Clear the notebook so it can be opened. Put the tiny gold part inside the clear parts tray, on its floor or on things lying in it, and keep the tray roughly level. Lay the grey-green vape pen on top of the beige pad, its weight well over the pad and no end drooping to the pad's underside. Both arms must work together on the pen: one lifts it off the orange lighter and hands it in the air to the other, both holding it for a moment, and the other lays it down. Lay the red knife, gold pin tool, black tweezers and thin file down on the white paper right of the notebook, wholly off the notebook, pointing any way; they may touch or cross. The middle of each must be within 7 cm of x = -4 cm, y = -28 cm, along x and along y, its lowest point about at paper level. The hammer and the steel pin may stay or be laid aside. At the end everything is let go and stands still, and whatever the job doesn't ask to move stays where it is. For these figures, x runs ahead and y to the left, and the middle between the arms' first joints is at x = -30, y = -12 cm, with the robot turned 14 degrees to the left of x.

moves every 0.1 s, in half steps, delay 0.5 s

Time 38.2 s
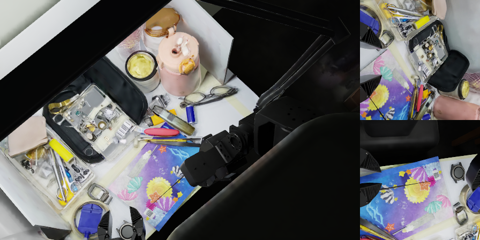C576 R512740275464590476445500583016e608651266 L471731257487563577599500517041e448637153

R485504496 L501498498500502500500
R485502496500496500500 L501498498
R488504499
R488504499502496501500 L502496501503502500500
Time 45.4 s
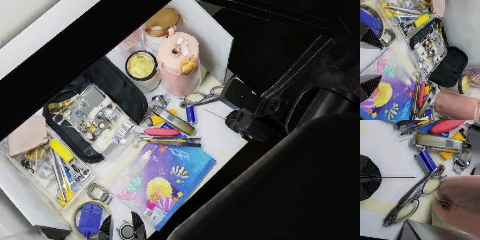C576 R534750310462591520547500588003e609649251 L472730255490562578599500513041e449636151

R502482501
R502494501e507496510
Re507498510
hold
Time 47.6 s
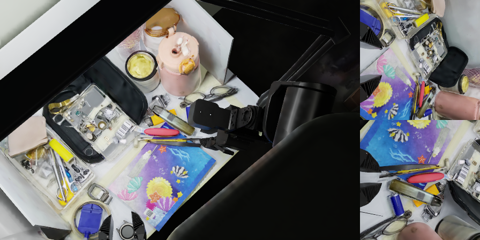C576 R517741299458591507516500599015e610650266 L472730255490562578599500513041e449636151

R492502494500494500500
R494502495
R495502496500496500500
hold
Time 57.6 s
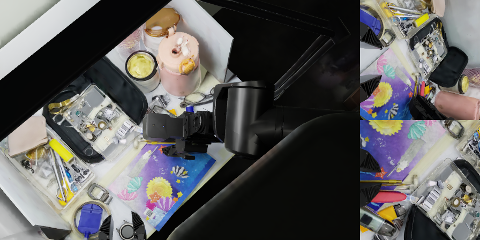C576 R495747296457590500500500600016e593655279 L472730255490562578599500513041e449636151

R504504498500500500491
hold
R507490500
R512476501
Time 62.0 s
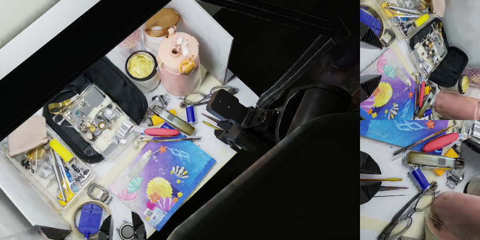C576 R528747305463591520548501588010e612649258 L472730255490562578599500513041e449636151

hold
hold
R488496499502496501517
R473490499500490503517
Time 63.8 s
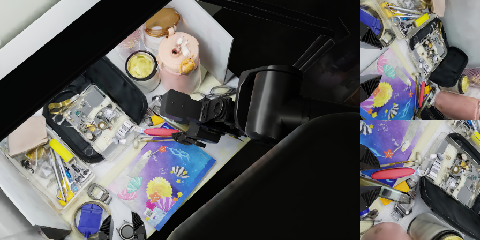C576 R499741304453588508517501599026e600654277 L472730255490562578599500513041e449636151

R484500498
R486500499502496501500
R487500498
R487500500500496503500
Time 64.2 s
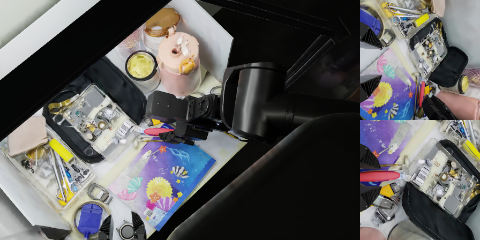C576 R494741304451587505510500599026e596654281 L472730255490562578599500513041e449636151

R486500499500496503500
R492502501
R496500499
hold
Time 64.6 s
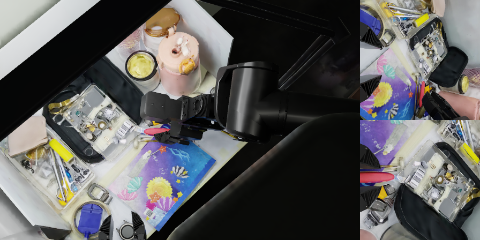C576 R491741304451587504508500600026e594655282 L472730255490562578599500513041e449636151

hold
hold
hold
hold
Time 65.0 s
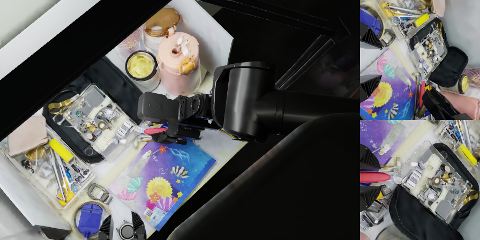C576 R490741304450586503506500600026e593655283 L472730255490562578599500513041e449636151

R494504501
R492508501
R492516501
R492520501
R494520501
R499518502
R500516500
R502516501
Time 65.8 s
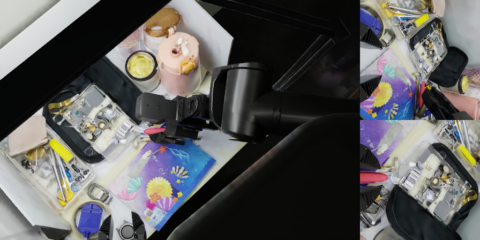C576 R488742304449586503506500600026e591655283 L472730255490562578599500513041e449636151

R502512501
R502508501
hold
hold
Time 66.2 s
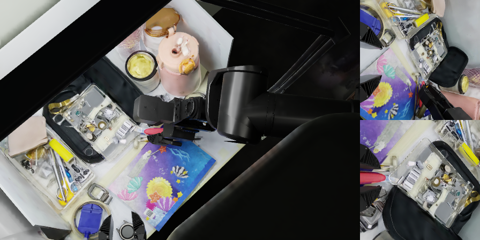C576 R487746304450586503506500600026e589656283 L472730255490562578599500513041e449636151

R502502501500500497474
R502502501500500497474
R500500500500500500480
R501500498500500500480
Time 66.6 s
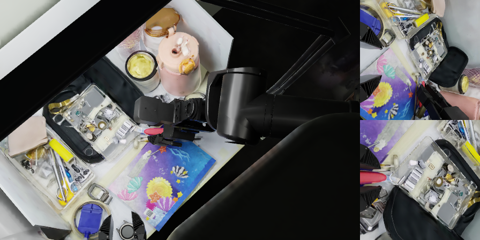C576 R487747304450586503506500600026e589656283 L472730255490562578599500513041e449636151

R503500500500500493480
R502498501498500486490
R496494499498500476490
R494492498499500472490
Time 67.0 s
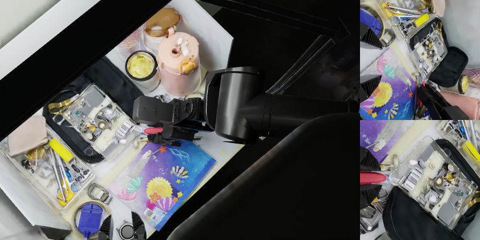C576 R487747304450586503506500600021e588656283 L472730255490562578599500513041e449636151

R491490498500500477490
R495490504499500482490e451494525
R514490501500498490490e492494521
R526488505
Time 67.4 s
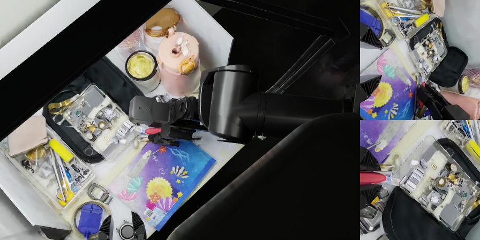C576 R488748304457590502506500600021e585656284 L472730255490562578599500513041e449636151

R527494498
R519492494499502504490
R517488498500502507490
R521490498
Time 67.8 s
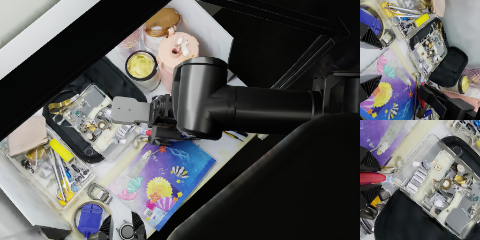C576 R488745304472596502506500600021e576656287 L472730255490562578599500513041e449636151

R514490498499500504490
R511492498501500506490
R508496499
R507488498500500510490
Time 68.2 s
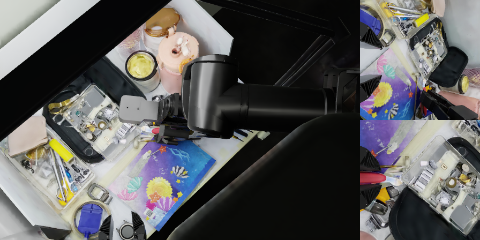C576 R493744304470595502506500600021e581655288 L472730255490562578599500513041e449636151

R507482500500500517490e549488502
R510490500500500510490e535492504
R503496500
R497496498
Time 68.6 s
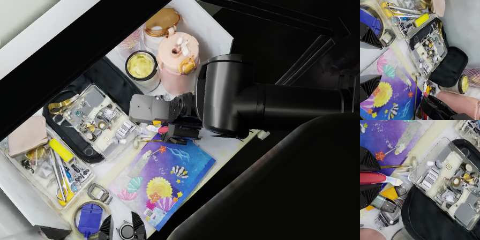C576 R496743303468595502506500600021e587655287 L472730255490562578599500513041e449636151

hold
hold
hold
R508500499500504500490
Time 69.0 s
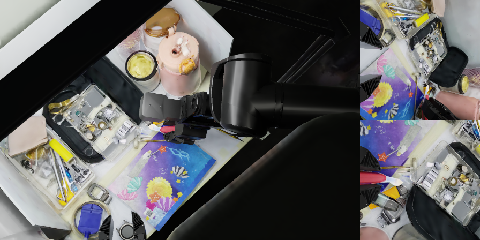C576 R497741303461592502506500600021e592654287 L472730255490562578599500513041e449636151

R518500499500510503490
R539500495501520506490
R556500492501528508490
R570504488500530507490
R574506488500530507490
R556506489501522506490
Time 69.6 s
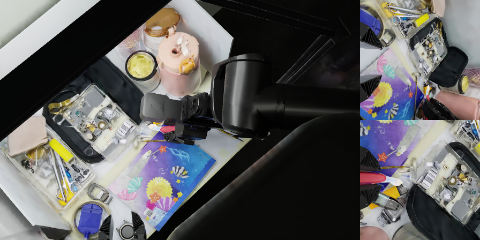C576 R498740304460592504509499600021e595653284 L472730255490562578599500513041e449636151

R558510489499520504490
R562512491500524507490
R560516490500520503490
R543524490499512502490
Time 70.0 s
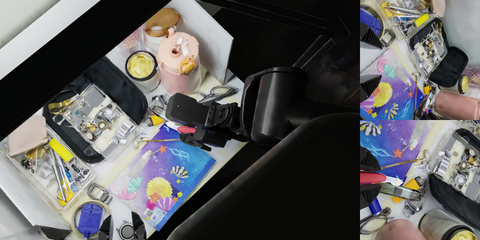C576 R510741303457589515530499595021e606651272 L472730255490562578599500513041e449636151

R531530496500510503490
R522524497
R510520497
R500520503
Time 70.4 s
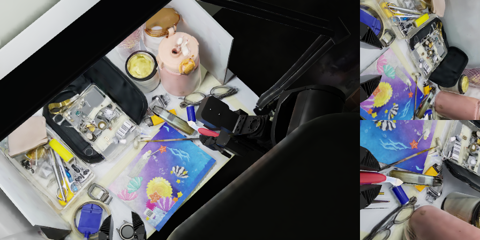C576 R522743301456587522543499590021e614648262 L472730255490562578599500513041e449636151

R500518500
R500510500
R497504500500500500514
R497502500500500500507
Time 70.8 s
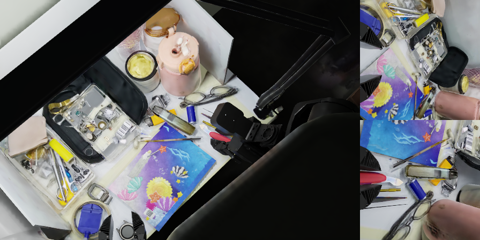C576 R525747300456587524547500588021e616646258 L472730255490562578599500513041e449636151

R497488500500500500505
R499476502
R499470502
R502470501
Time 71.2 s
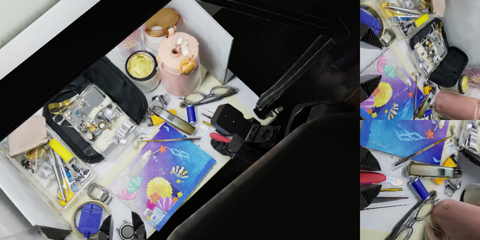C576 R526750300456587524547500588022e615647258 L472730255490562578599500513041e449636151

R502482501
R500494503
hold
hold
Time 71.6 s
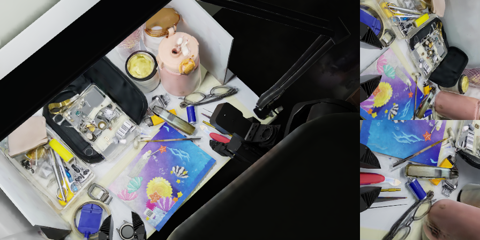C576 R525746300456587524547500588028e616646258 L472730255490562578599500513041e449636151

R489494504500500500507
R478488509498502499507
R451482518499506502506
R433480525499508502500
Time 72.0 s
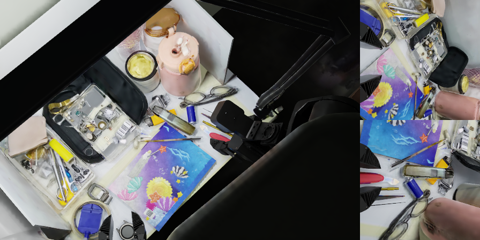C576 R525744300456587524547500588028e616646258 L472730255490562578599500513041e449636151

R440484523
R448490519502504501500
R458498516500506500500
R460498513e467516520
R470500513500504500500e476512525
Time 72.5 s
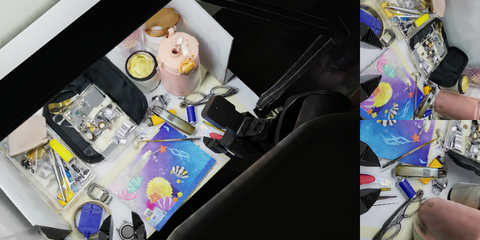C576 R518741303458587524550500586034e611649259 L472730255490562578599500513041e449636151

R477500510
R481500506
R484500505
R486500505498502499500
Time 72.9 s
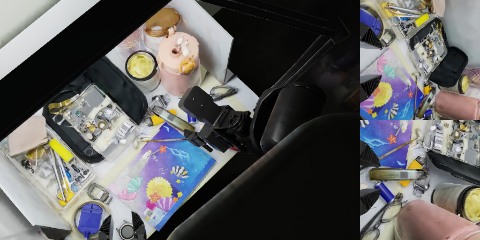C576 R510740306458587526553500585035e603653260 L472730255490562578599500513041e449636151

R486500502
R486500505e495502524
R489500504e499500527
R490500510
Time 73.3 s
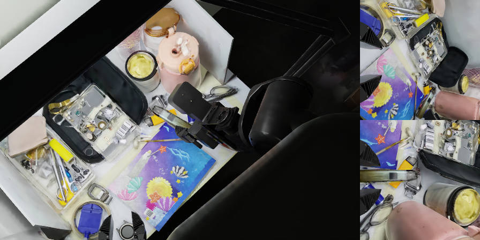C576 R505740308459587527554500584035e600655263 L472730255490562578599500513041e449636151

R490500503
hold
hold
hold
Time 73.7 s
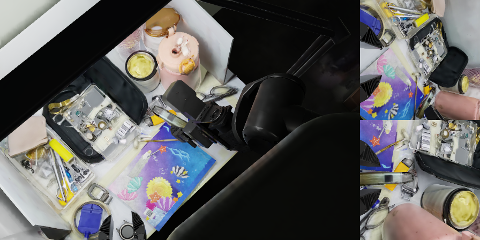C576 R503740309460588527555500583035e598655265 L472730255490562578599500513041e449636151

hold
R496506502
R493510502
R490516507500496500500
